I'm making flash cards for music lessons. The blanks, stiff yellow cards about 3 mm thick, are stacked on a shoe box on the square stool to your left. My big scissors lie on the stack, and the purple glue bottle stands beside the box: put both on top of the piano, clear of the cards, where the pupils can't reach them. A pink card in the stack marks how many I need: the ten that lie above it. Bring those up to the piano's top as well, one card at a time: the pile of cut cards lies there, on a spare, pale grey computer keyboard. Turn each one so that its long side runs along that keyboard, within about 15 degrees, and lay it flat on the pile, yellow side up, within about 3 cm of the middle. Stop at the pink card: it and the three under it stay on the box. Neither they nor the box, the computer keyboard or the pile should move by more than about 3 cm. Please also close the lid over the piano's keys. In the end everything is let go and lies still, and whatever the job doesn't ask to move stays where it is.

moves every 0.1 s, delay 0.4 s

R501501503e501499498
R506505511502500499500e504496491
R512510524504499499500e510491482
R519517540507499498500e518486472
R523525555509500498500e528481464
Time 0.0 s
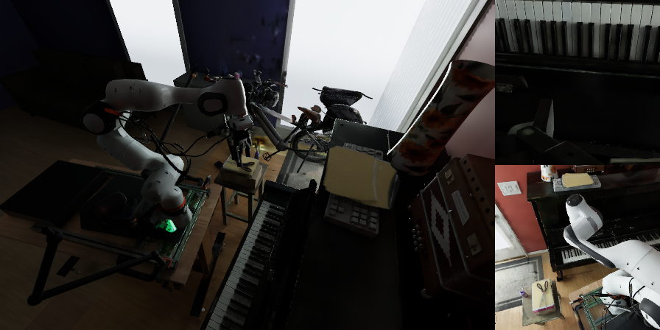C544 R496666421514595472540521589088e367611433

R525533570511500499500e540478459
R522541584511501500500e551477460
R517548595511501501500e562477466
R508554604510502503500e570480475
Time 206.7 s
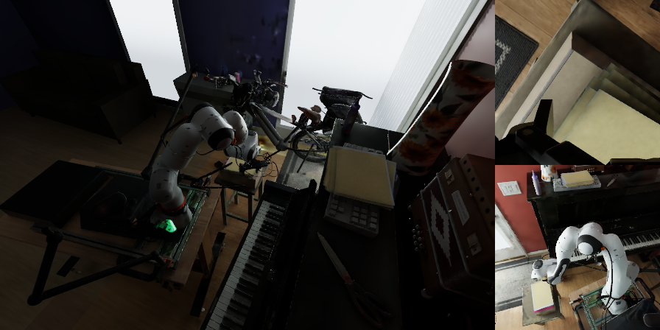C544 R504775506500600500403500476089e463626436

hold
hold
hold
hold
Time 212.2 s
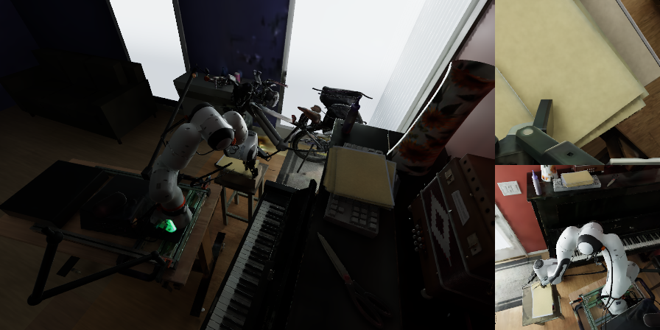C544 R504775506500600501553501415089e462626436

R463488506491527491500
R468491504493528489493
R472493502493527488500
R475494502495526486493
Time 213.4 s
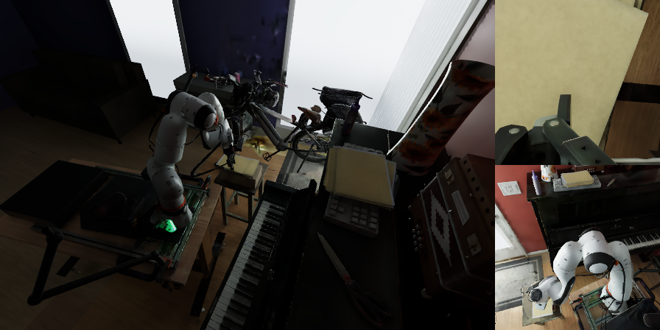C544 R475766517520597486486489402065e441616450

R488492508509522481500
R488491509511521482500
R488490510512521482500
R489489511514520482500
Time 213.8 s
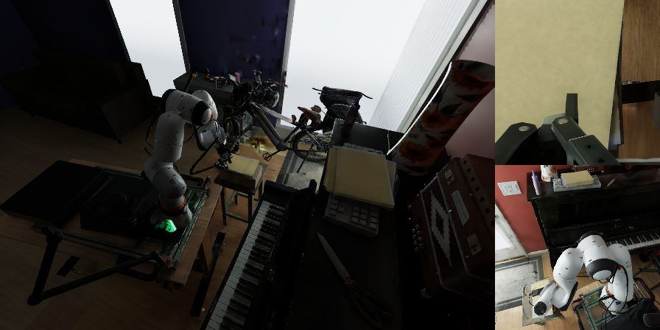C544 R467766519530594486464498407056e436615453

R489488512515520483500
R489488513517519484500
R489488514518518484500
R489489514519517485500
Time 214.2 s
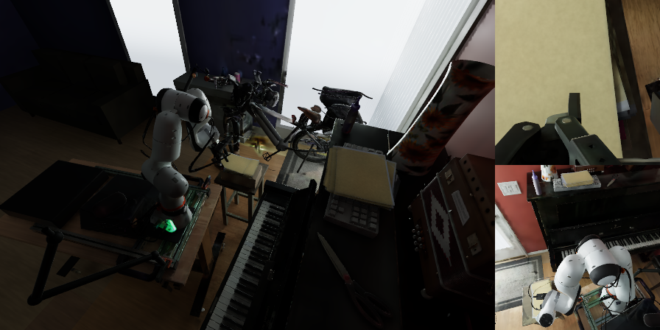C544 R461765522541590489446514417053e431614456

R488489515520517486500
R488490516522516487500
R488490517523516488500
R487495517524515489500
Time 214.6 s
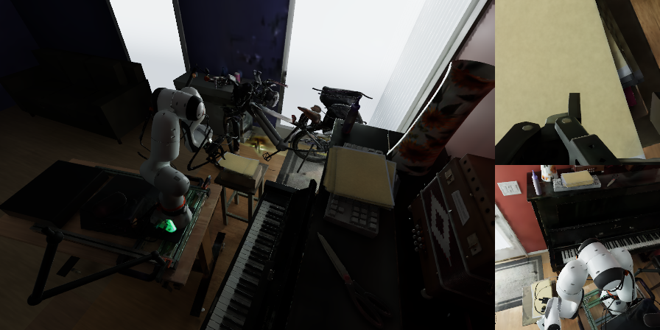C544 R455763526551586495436534432053e426614457

R486500518524515490500
R484514518524513491500
R484524518522512492500
R487530516518510494500
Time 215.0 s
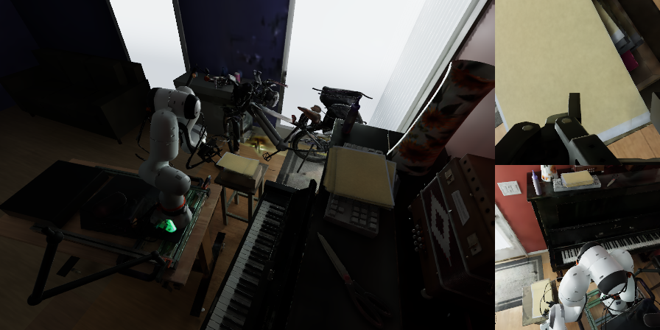C544 R449762530558581504430552451053e422614459

R496531514513507492500
R505528516510504490500
R509522516507502490500
R513516516506502489500
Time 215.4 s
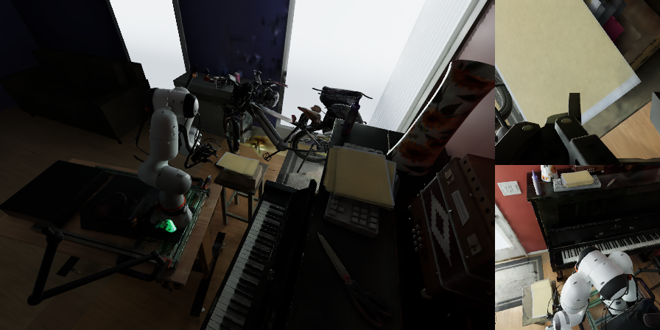C544 R442765533564576514429565472053e419616463

R515511517506501488500
R515507517505501488500
R514504516505501490500
R513503515505500491500
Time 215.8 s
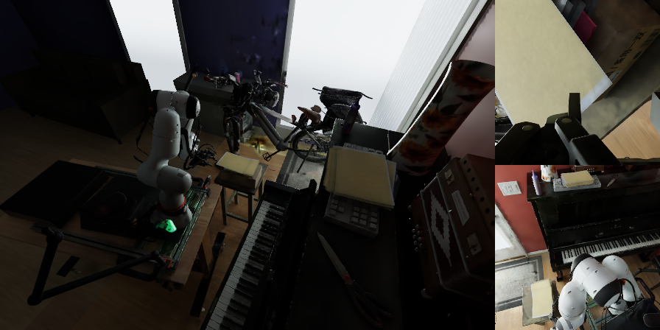C544 R441772533569570517433571480053e419621470

R514501515505500491500
R515501514504500491500
R512501514504500493500
R509502513504500494500
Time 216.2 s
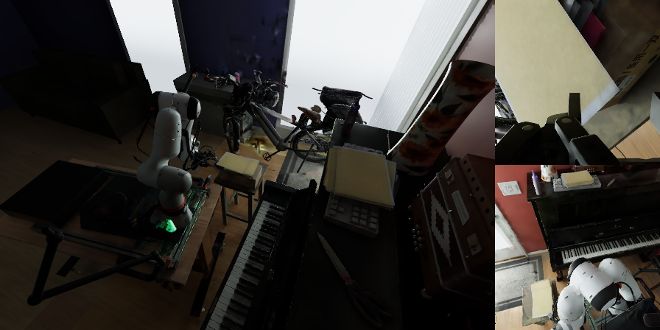C544 R444773534574564518438577482053e418624473

R506502513504500495500
R505502512503500496500
R504502512503500496500
R505501512503500496500
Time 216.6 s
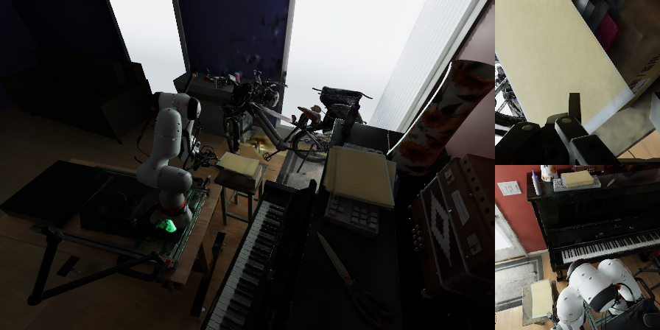C544 R447773534577561519442579483053e418626474

R503502510503500497500
R502503507
R501502503
hold
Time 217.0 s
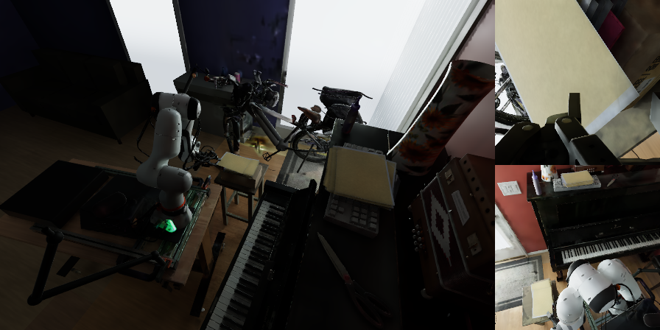C544 R448773535578559520443580484053e418626475

hold
R500498499
R500498499
R500498499
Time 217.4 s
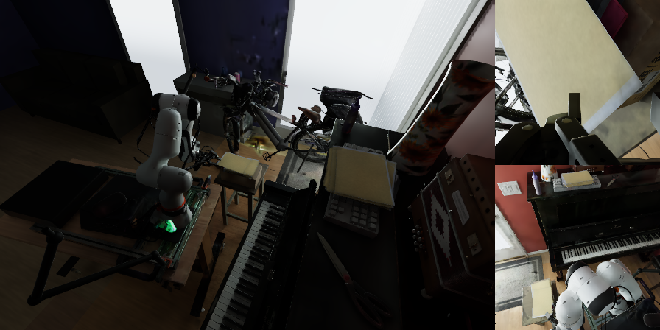C544 R448774537579557521445582485053e417628477

R500498499
R500498499
R500498499
hold
R500498499
R506497500500500497500
R512496500501500494500
R516496501502500492500
R516497501502500491500
R509497500502500491488
R501496499502500491488
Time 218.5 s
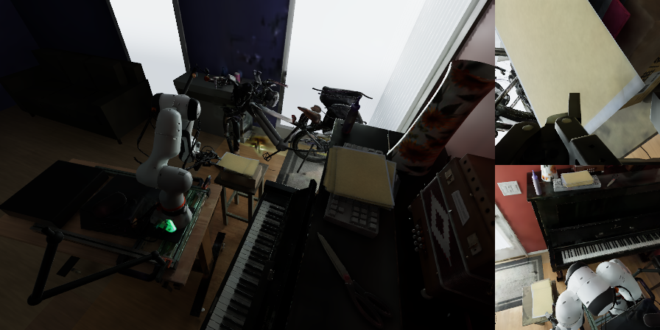C544 R449773538580556521446583486053e417628477

R498492500503500488475
R497488500504500485485
R500485500504500484471
R503484500504501484481
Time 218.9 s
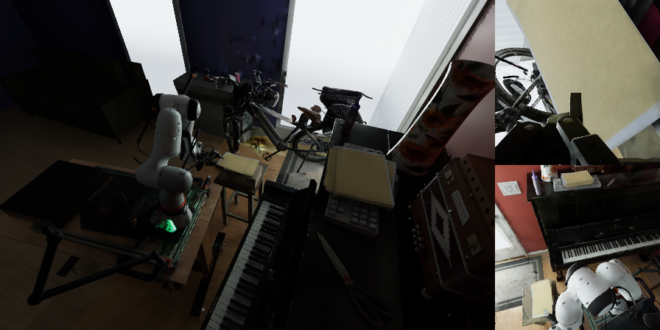C544 R454770538585549522453587488047e417629478

R509482501503501485473
R513481502503502487479
R516475503502502490489
R518469504501502492500
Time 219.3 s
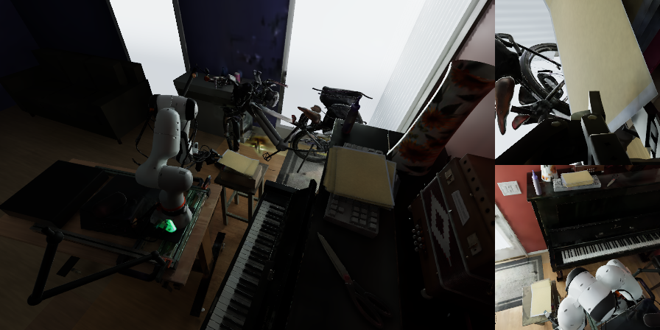C544 R454764538590535525466594491024e413630479

R520460505501501495500
R521451506
R516461503
R510475498497500500496
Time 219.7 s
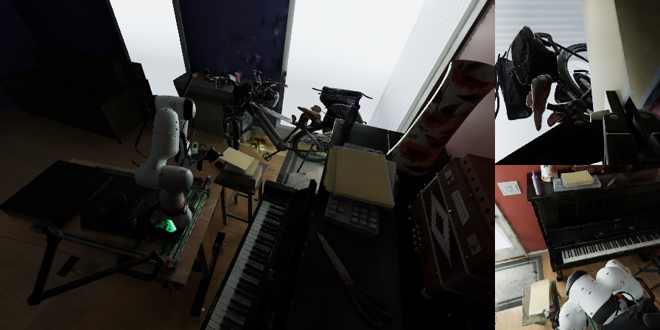C544 R457757539594522525479598495004e410630480

R504490495496499502496
R501501494496499502496
R500504495496499502496
R501505496496499502496
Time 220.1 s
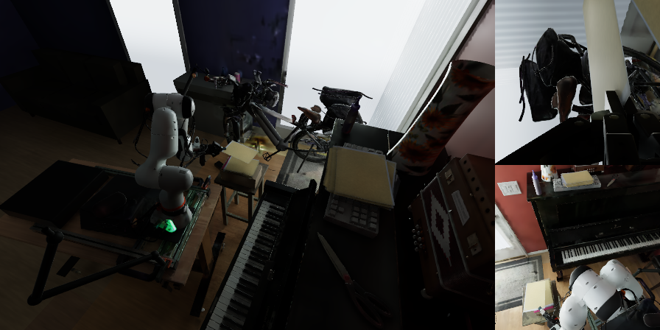C544 R463745542595516525483599499004e411626476

R501503498496500502496
R501501499498500502496
hold
hold
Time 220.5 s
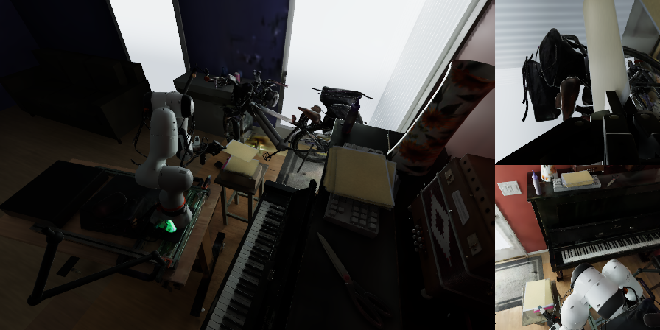C544 R463743541595516525484599498004e411624474

hold
hold
hold
hold
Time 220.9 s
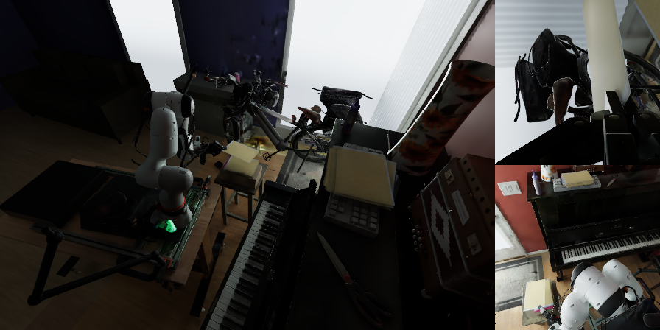C544 R464744541595519525482598495004e412623473

hold
hold
hold
R513486484500505499496
R524471469500510499496
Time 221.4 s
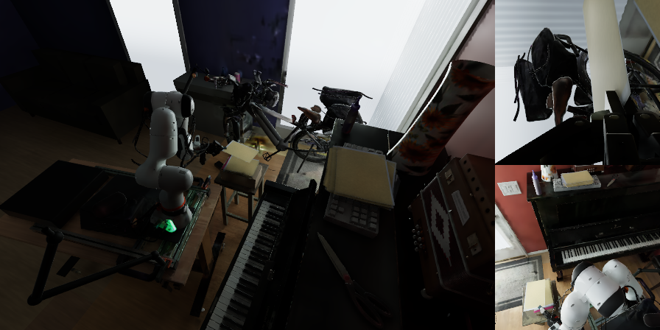C544 R463744541595519525482598495004e412622472

R534458454500515499496
R538448446500517498496
R538444443499518498496
R537443441499518498496
R536444441499518498496
R536445441500518498496
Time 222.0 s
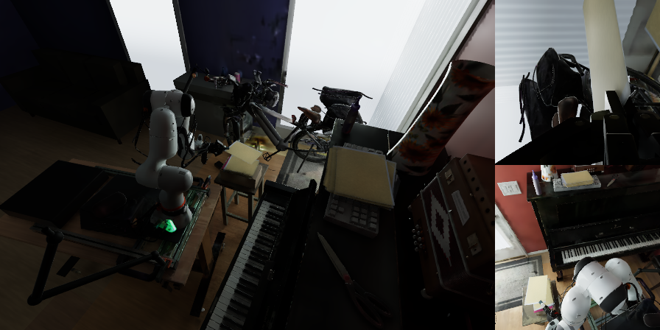C544 R470738534597519517482598497004e413619467

R536446441500518498496
R536446441500518498496
R535446440500519499496
R535446441499519499496
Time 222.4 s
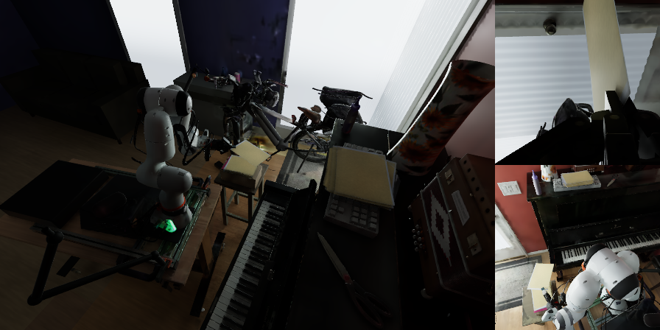C544 R482723518599517500483599500004e414610454

R534446441499519499496
R533447442500519499496
R533447443500519499496
R532446445500519499496
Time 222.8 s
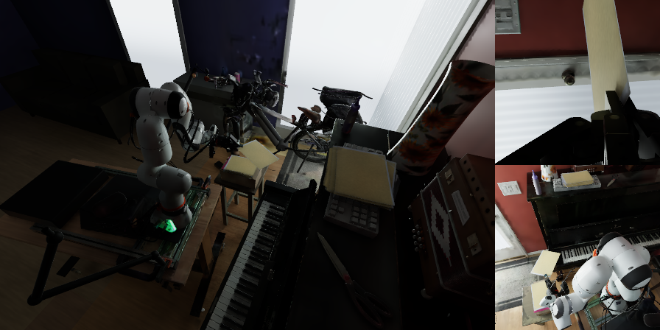C544 R494708502597516483485599503004e414604440

R531443449500520499496
R530440454500520500496
R530437460500521500496
R530435464500521501496
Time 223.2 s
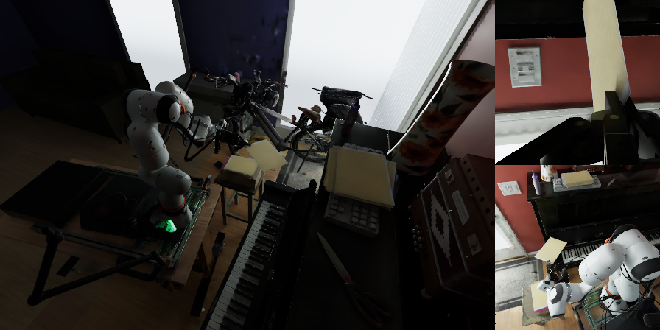C544 R506692486593514466487599505004e412601428

R530435467500522501496
R530435469500522502496
R530436471500522502496
R531437472501522502496
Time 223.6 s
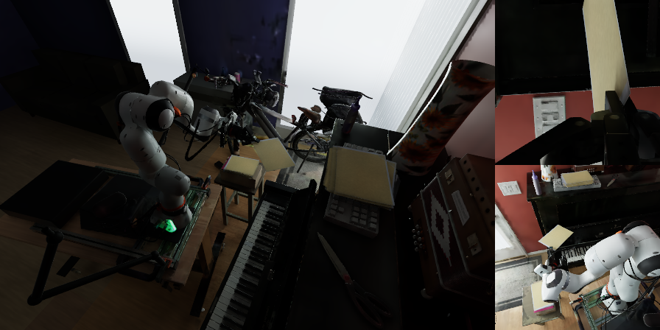C544 R516674472586512450490599507004e409600419

R531438473501523502496
R532439475501523502496
R533441477500523503496
R534443479500524503496
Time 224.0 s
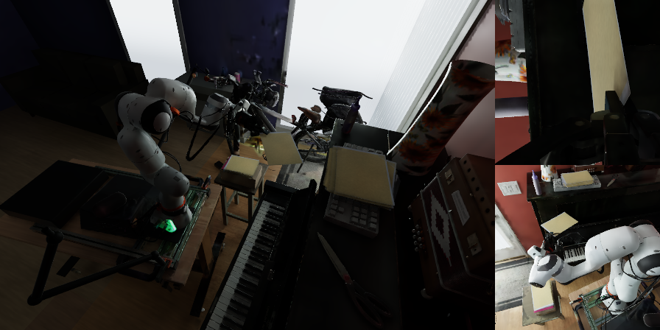C544 R525653461575512434492599508004e409600417

R535444479501524503496
R535444480501524502496
R538447479501523502496
R540449478502522502496
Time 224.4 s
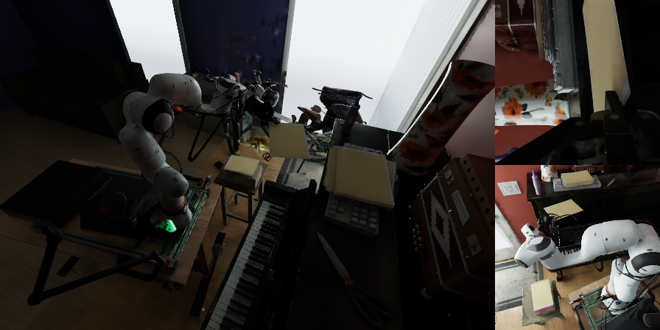C544 R534632451561512421494599510004e412600420

R540461478502518502496
R538472479502514502496
R536481480501511502496
R527490490501508502496
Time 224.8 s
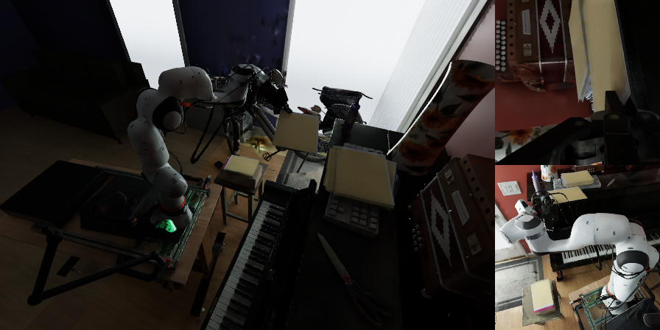C544 R544613440544512411496599511004e420602427

R529496489502504501496
R533500486502502501496
R537501480503500501496
R532503484503500501496
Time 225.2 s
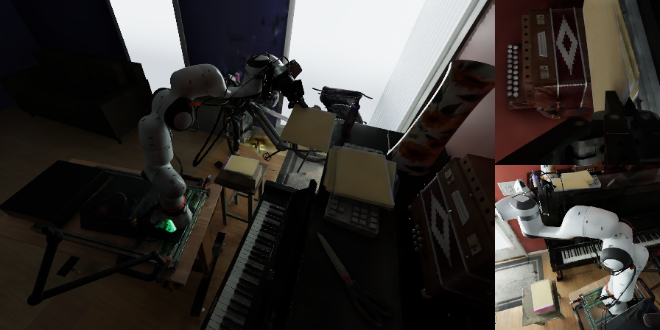C544 R554602430533513406496599513004e430605433

R532504482503500501496
R534506482503499501496
R538507479504498502496
R532507485503499502496
